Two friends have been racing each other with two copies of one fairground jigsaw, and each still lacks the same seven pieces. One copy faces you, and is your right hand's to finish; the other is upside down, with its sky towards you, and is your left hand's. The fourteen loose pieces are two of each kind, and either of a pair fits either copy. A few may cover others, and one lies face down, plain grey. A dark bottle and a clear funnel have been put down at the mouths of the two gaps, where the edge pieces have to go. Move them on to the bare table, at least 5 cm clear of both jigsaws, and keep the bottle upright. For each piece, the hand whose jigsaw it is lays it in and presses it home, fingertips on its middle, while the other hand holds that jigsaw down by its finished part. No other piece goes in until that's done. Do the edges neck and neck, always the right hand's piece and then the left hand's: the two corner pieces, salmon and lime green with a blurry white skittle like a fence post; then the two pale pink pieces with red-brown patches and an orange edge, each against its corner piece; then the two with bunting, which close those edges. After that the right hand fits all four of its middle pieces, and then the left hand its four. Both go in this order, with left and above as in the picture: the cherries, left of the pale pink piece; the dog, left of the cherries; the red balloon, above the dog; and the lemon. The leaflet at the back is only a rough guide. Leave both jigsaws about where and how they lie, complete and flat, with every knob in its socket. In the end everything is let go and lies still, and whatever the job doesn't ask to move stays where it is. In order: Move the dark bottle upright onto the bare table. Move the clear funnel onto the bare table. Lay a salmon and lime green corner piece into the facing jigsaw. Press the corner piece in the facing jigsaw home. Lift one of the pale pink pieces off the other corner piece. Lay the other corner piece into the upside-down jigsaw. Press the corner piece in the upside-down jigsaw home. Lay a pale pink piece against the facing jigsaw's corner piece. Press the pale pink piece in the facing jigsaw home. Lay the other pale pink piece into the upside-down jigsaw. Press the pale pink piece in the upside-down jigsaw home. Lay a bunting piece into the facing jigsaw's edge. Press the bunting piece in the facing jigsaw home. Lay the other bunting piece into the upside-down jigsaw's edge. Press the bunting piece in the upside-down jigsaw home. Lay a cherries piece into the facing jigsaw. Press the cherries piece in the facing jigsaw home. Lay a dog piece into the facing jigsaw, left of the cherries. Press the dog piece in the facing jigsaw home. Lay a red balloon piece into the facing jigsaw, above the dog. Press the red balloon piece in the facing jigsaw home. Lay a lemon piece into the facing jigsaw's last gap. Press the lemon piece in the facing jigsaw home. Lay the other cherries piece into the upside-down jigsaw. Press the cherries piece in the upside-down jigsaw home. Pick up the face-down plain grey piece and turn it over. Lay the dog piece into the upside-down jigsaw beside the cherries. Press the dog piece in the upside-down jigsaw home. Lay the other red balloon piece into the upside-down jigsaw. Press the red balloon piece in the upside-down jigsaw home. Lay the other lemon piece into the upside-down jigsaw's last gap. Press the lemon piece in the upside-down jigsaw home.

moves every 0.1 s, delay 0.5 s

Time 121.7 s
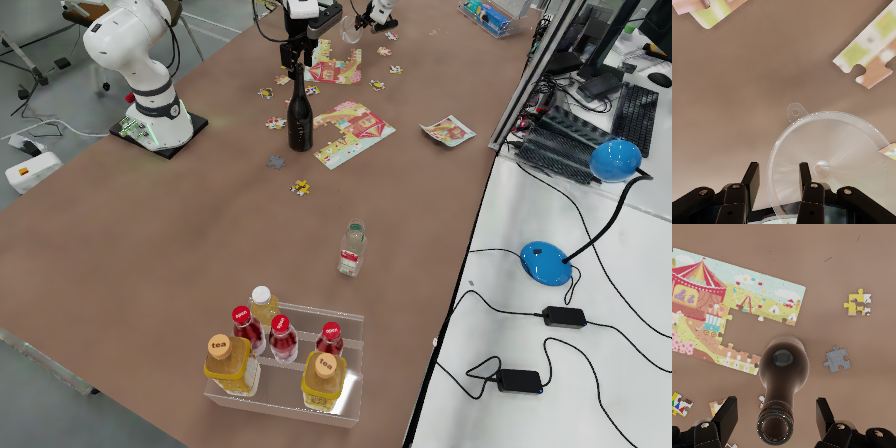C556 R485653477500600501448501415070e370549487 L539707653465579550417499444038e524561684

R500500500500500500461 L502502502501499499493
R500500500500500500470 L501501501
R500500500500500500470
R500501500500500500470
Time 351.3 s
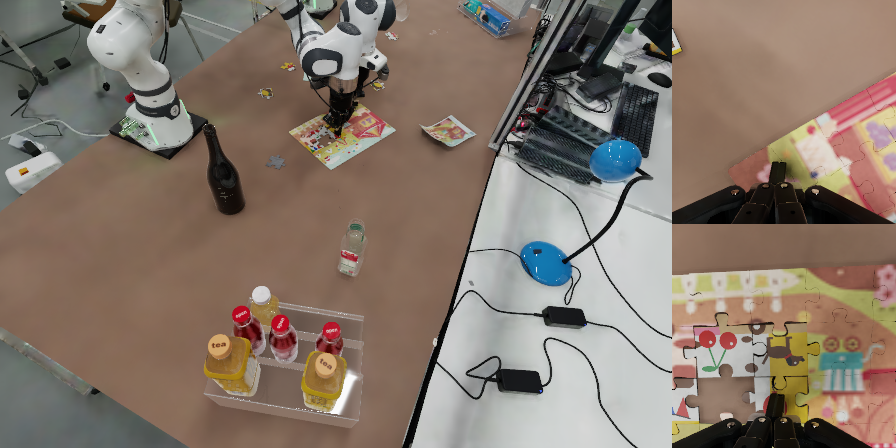C556 R516718490499600499576502565000e433570474 L531719532501600501520501402000e507603639

R499507500 L498514505
R498508500 L498514505
R497510500 L498514505
R497510500 L498514505
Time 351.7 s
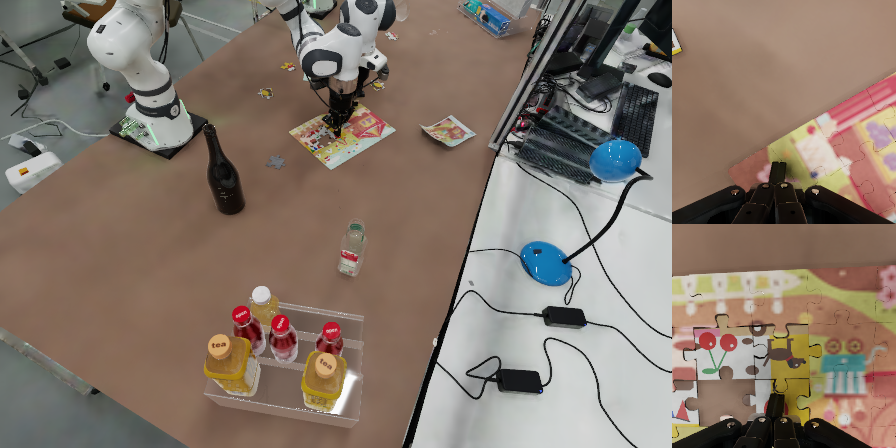C556 R515719490498600499576502565000e433570474 L531719532501600501520501402000e507602639

R497510500 L498514505
R497510500 L498514505
R497510500 L498514505
R497510500 L498514505
R497510500 L498514505
R497510500 L498514505
R497510500 L498514505
R499503500 L499505503
R500495500 L500496500
R500491500 L500491500
R500486500 L500486500
R494477505501503499540 L499479512
R487468511500504500540 L499473524
R469466523500507500540 L498470547
R452467535500510500540 L497468567
R438474543500512500540 L497471581
R432480546500513500540 L496474590
R431485546500514499532 L496478588
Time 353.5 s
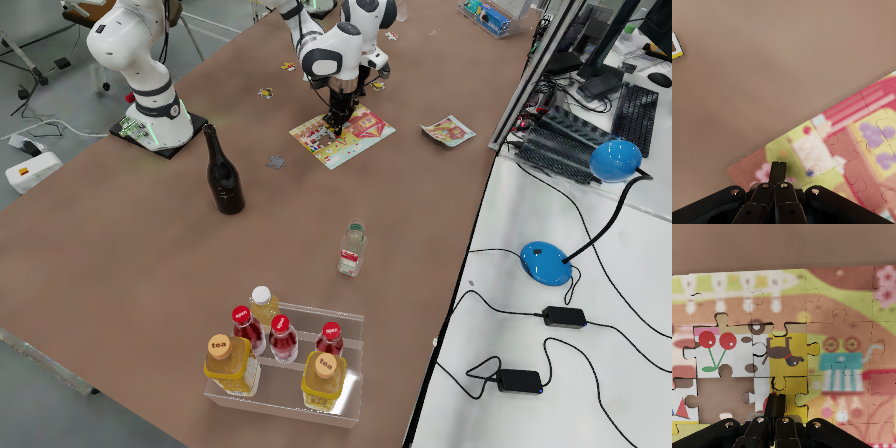C556 R516717491499600499576501565007e432570474 L532716532501600501520501402000e507601640

R433487545501514498523 L496480582
R435489543501514497514 L496483566499503500500
R437489542500514497505 L496486551498503499500
R438489542500514497500 L497489534498503499500
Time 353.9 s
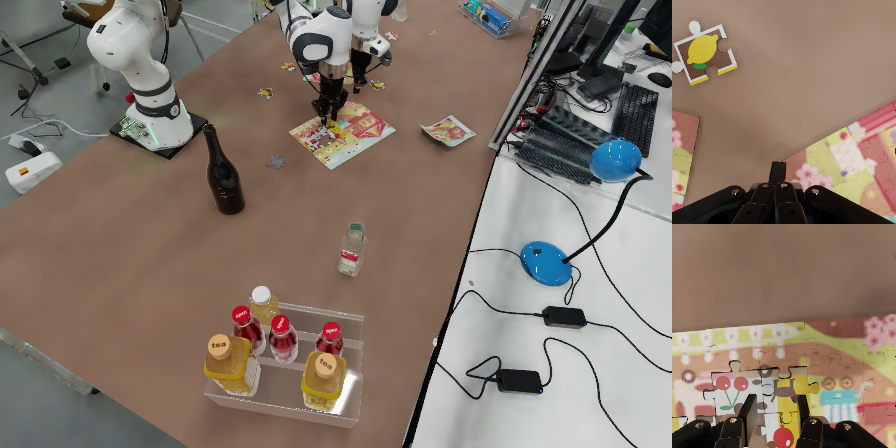C556 R505712501498600499580503560042e425564477 L532710544500600502522502403000e507588646

R439488542500514497500 L498492523498504499500
R440488542500514497500 L500493516498504499500
R441489542500515497500 L500494512498504499500
R443493541501514496500 L501494510498503499500
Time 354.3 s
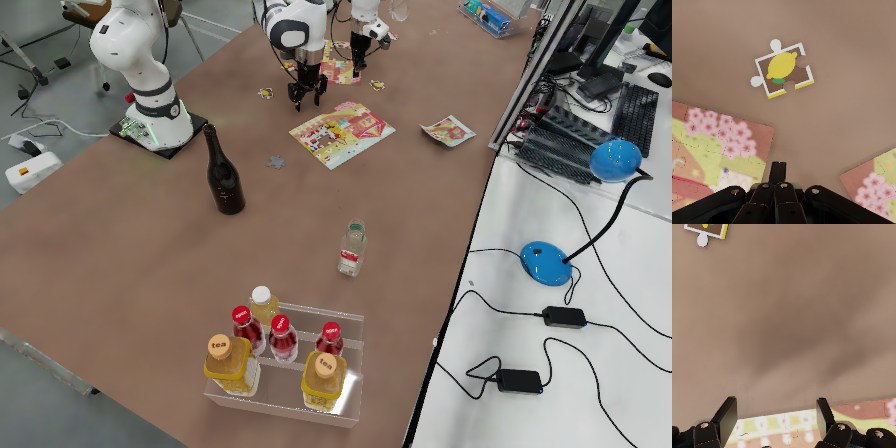C556 R486711515496600499586504552070e416558483 L532707562499600503523503403000e506575656

R444496540501514496500 L501494510498503499500
R454504532501513497500 L501495510498503499500
R464511525501512497500 L500497510
R481513514501509497500 L500499508
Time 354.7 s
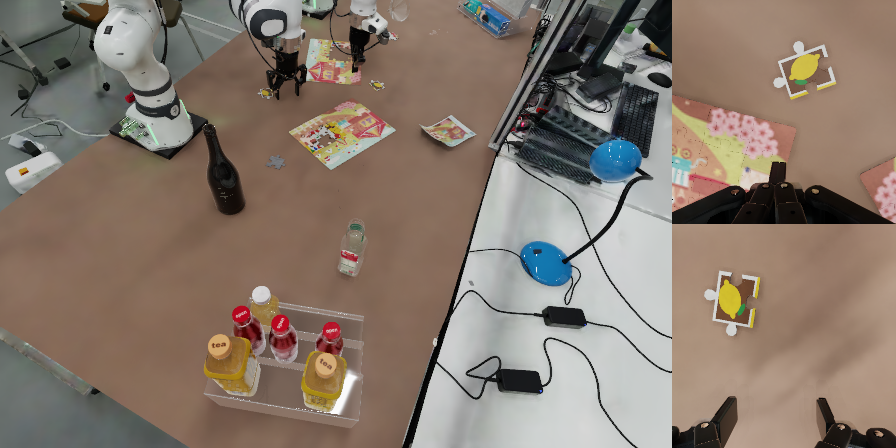C556 R467711530496600499590504542070e408555489 L531706567499600504523504403000e506571659

R493514507501506498500 L500501504
R500514503501504499500
R504512502501504499500 L501502498
R504509503501503498500 L501502498
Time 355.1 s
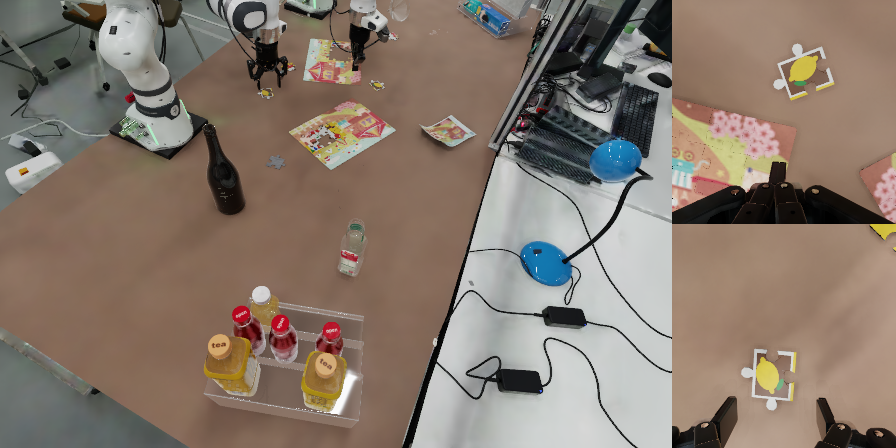C556 R450712542497600499594504533070e403554493 L531704568500600501521501402000e506570661

R505506505502503498500 L501502497
R505502506502503498500 L501502497
R505500506501503498500 L500502497
R506498506501502498500 L500502497
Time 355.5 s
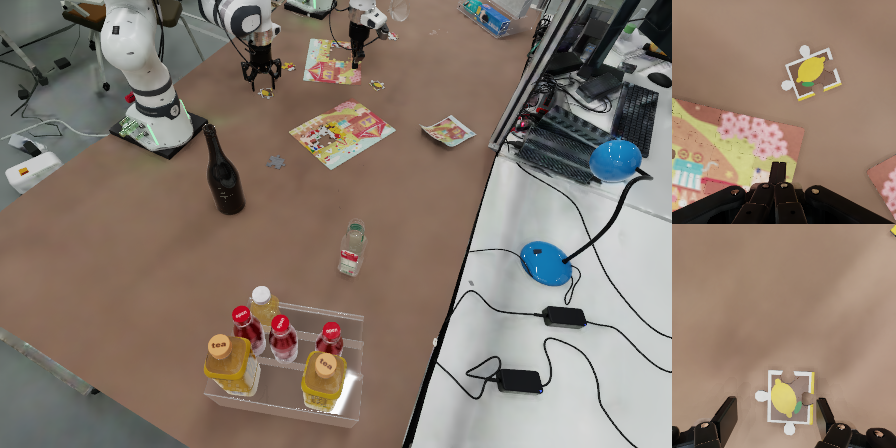C556 R445716543497600498595503530070e406555494 L531704570500600501520501402000e505568663

R506498506501502498500 L500502497
R506498505501502498500 L500502497
R505498505501502498500 L500502497
R504498504 L500501497
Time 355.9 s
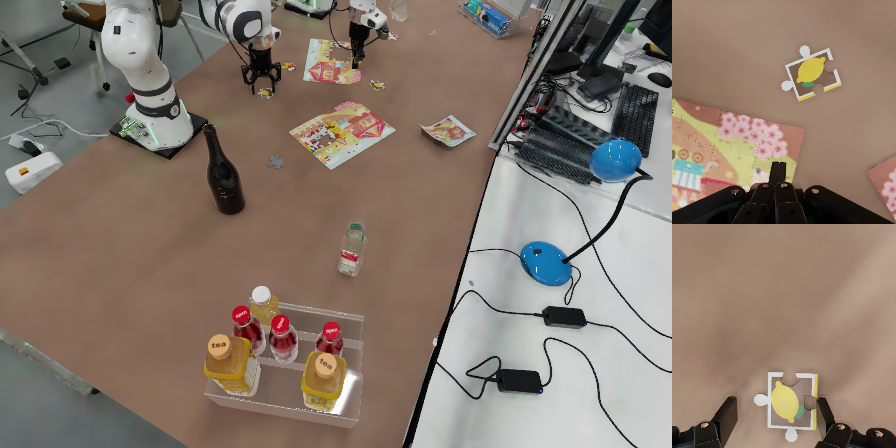C556 R445719543497600499596503529070e409556495 L531704570500600501520501402000e505568663

R502499503 L500501497
R501499501 L500500498
hold
hold
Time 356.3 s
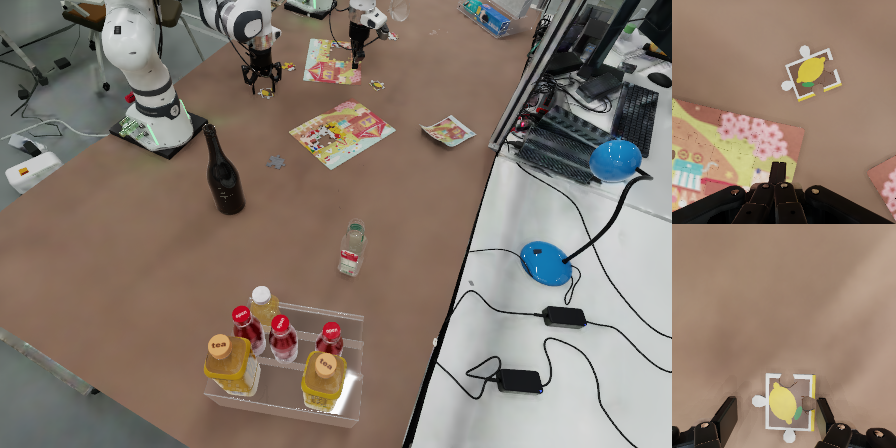C556 R446719544498600499596502528070e409556495 L531704570500600501520501402000e505568663

hold
hold
R500501499
R500503499
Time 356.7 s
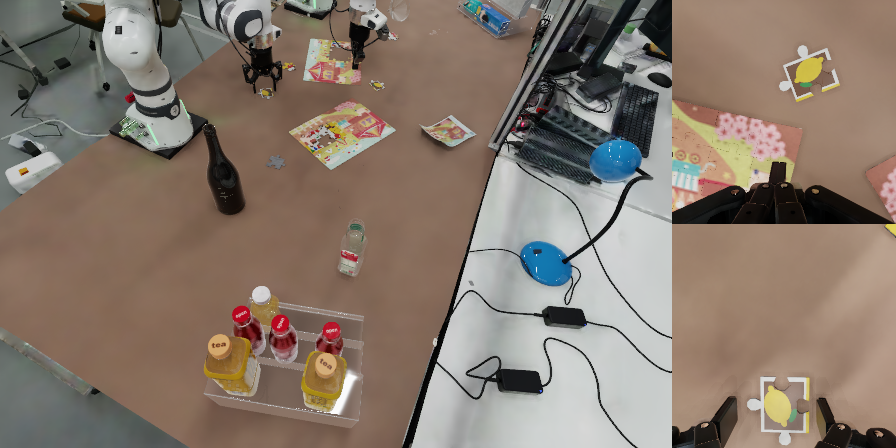C556 R446718545499600500596501527070e409557495 L531704569500600501520501402000e505569662

R500504499
R499505500
R499506500
R499507501
R499506501
R499505502
R500503502
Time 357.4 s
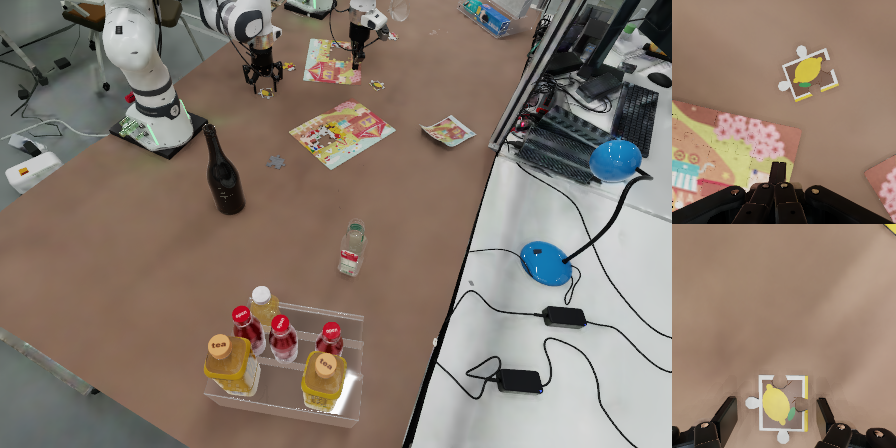C556 R447719544500600499596501527070e409557495 L531704569500600501520501402000e506569662

R500502502
R501501501
hold
hold
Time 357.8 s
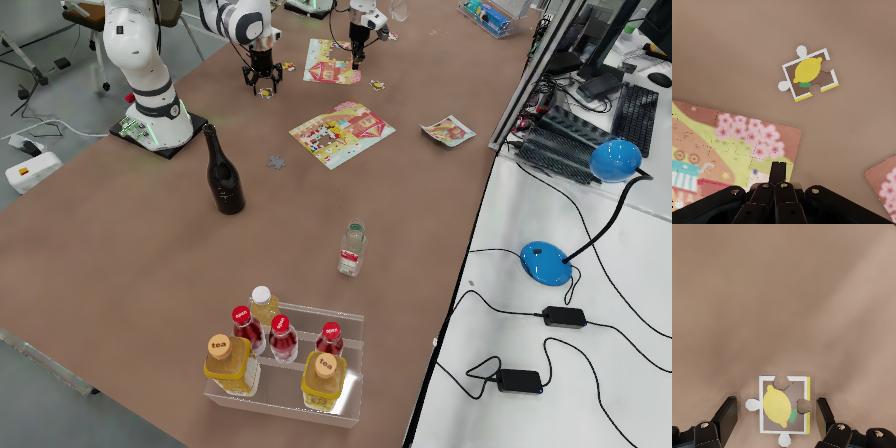C556 R447720544500600499596501527070e410557496 L531704569500600501520501402000e506569662

hold
R500502501
hold
hold
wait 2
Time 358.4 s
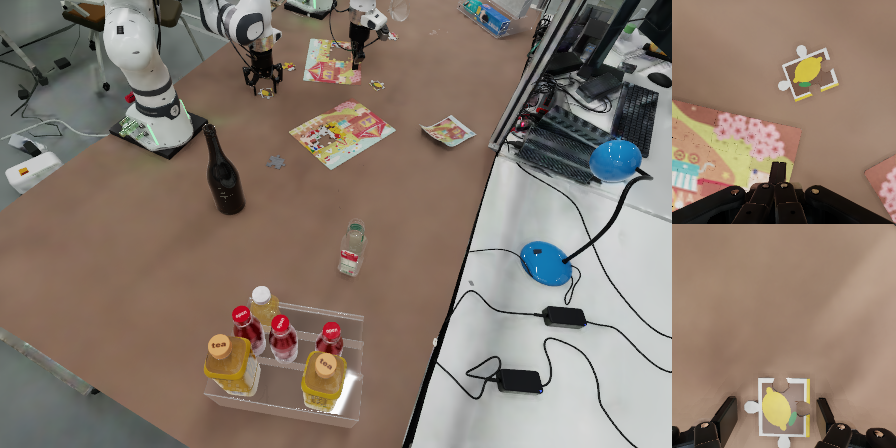C556 R447721544499600500596501527070e411558496 L531704569500600501520501402000e505569662

hold
hold
hold
R500500500500500500495
